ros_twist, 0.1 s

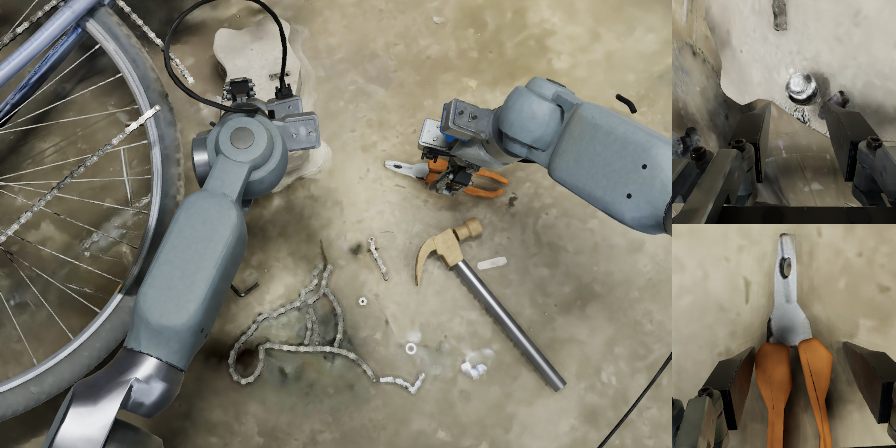R 508 -112 13, 9 33 -94, 96 -27 0, 60. L 600 172 126, 58 9 -81, -81 -6 -59, 35. Camera 130 62 1264, 23 -1 -97, -6 -100 0

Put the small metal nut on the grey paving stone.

right_twist: {linear: {x: -0.019, y: -0.009, z: 0.096}, angular: {x: 0.00, y: 0.00, z: 0.00}}
right_gripper: {position: 0.062}
left_twist: {linear: {x: -0.077, y: -0.024, z: 0.077}, angular: {x: 0.00, y: 0.00, z: 0.00}}
left_gripper: {position: 0.035}
